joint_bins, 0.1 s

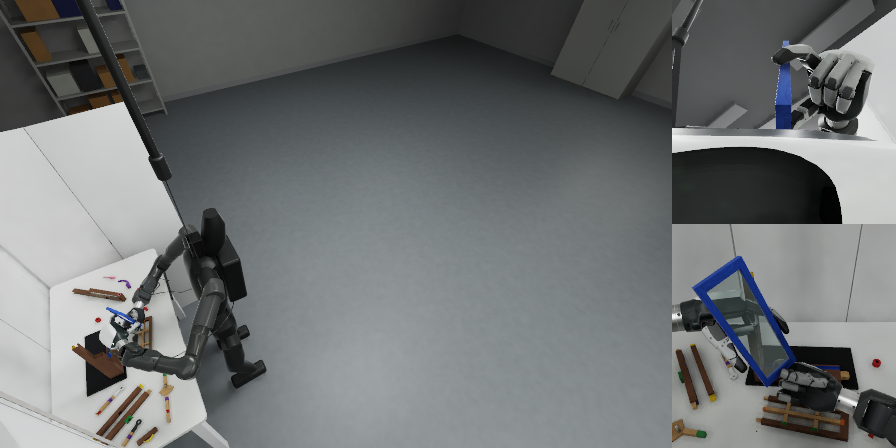R joints -33 -25 53 1 82 6 11, 388 58 231, -21 50 84, 76 62 -18, 10, tips -57 137 171, -52 170 165, -41 122 106, -58 127 97, -85 124 93. L joints -51 55 -44 -4 -36 -9 -32, 382 83 300, -52 -67 -53, 64 -72 28, 88, tips -4 97 189, -5 207 179, 5 124 115, 24 130 113, 45 130 116. Camera -29 1224 1692, -37 -59 -72, -84 53 0

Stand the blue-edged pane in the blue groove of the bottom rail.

128 128 128 128 128 128 128 0 128 128 128 128 128 128 128 128 128 128 128 128 128 128 128 125 128 129 137 124 124 120 254 128 128 128 128 128 128 128 128 128 128 128 128 128 128 128
